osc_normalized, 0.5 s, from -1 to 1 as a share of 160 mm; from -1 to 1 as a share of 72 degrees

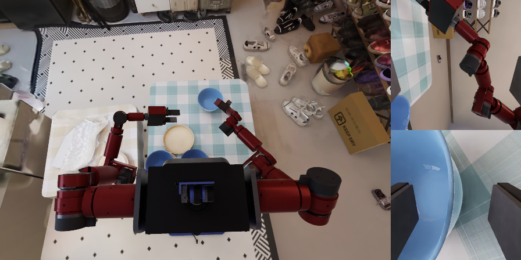R 586 -182 92, 62 16 -77, -43 -75 -51, 50. L 431 95 292, 10 -96 -26, 2 -26 97, 78. Camera -37 6 1328, 35 -1 -94, -3 -100 0

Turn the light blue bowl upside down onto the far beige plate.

[0.092, 0.025, -0.110, 0.000, 0.003, 0.000, 1.00, 0.000, 0.000, 0.000, 0.000, 0.000, 0.000, -1.00]
